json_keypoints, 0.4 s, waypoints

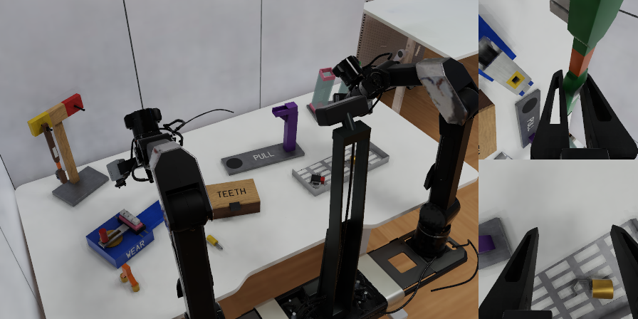R 359 -295 133, 59 -20 -78, -45 -89 -12, 59. L 402 268 154, 70 -17 -69, 70 1 71, 15. Camera -504 504 922, 68 -36 -65, -48 -88 -1
{"right": {"points": [288.0, -271.7, 227.0, 376.9, -260.1, 137.9, 341.4, -330.4, 128.6]}, "left": {"points": [317.9, 288.7, 236.5, 414.5, 268.2, 166.0, 390.0, 267.9, 141.2]}}

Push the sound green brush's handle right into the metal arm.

{"right": {"points": [289.4, -299.9, 226.8, 392.4, -292.0, 153.9, 360.7, -364.8, 145.0]}, "left": {"points": [280.3, 329.9, 221.2, 372.6, 321.0, 144.4, 358.5, 320.1, 130.2]}}
